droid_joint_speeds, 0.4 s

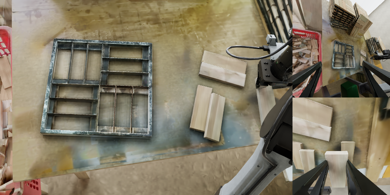R joints -28 121 101 -71 0 -25, 358 -421 88, 0 0 -100, -6 -100 0, 44. L joints 41 78 97 -82 46 16, 279 309 353, 70 -35 -62, 1 -87 50, 98. Camera -2 4 852, 38 -9 -92, -3 -100 8

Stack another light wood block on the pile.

[-0.09, 0.07, 0.04, 0.04, 0.00, -0.11, 1.00, 0.00, 0.00, 0.00, 0.00, 0.00, 0.00, 0.00]
